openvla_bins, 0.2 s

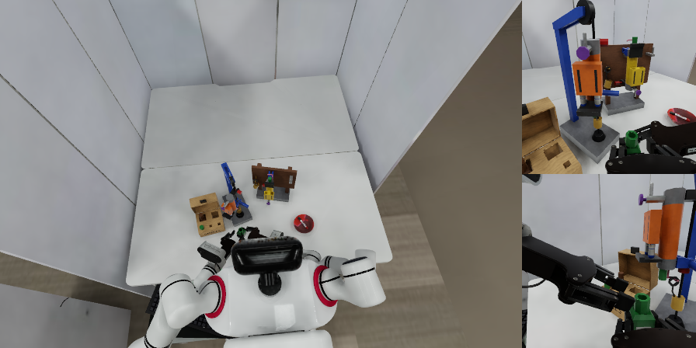R -83 259 1261, -86 -24 45, 45 -78 44, 30. L -101 260 1209, 41 -47 78, 89 38 -24, 35. Camera 1326, -2 -50 -87

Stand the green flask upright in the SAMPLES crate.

127 129 127 128 128 128 75 128 128 128 128 128 128 144
